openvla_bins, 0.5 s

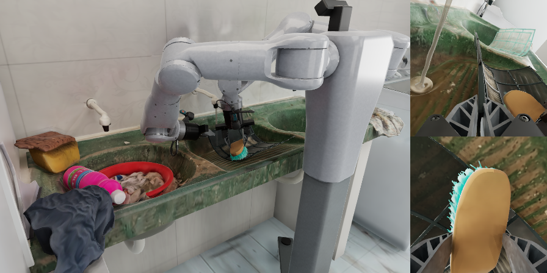R 121 35 1034, 14 91 38, -99 13 5, 47. L 31 -3 1087, 78 10 62, 63 -19 -75, 3. Camera 454, 0 -93 -38

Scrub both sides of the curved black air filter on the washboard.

131 128 131 128 128 128 38 128 128 128 128 128 128 0
